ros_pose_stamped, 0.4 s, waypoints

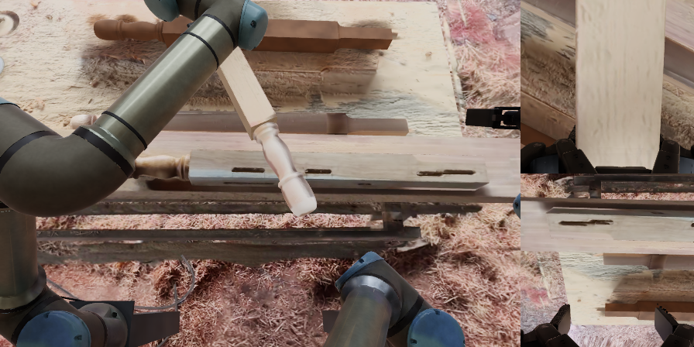R 377 -438 426, 49 0 -87, 1 100 0, 87. L 691 68 218, -1 0 -100, -42 91 0, 67. Camera 65 -20 1008, 33 -1 -94, -1 -100 1
right_pose: {position: {x: 0.3773, y: -0.4381, z: 0.4259}, orientation: {x: 0.003, y: 0.968, z: 0.002, w: 0.252}}
right_gripper: {position: 0.0874}
left_pose: {position: {x: 0.6911, y: 0.0682, z: 0.2179}, orientation: {x: 0.215, y: -0.977, z: 0.000, w: 0.004}}
left_gripper: {position: 0.0672}

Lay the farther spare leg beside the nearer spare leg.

left_pose: {position: {x: 0.6830, y: 0.0555, z: 0.2200}, orientation: {x: 0.055, y: -0.999, z: -0.001, w: 0.001}}
left_gripper: {position: 0.0268}
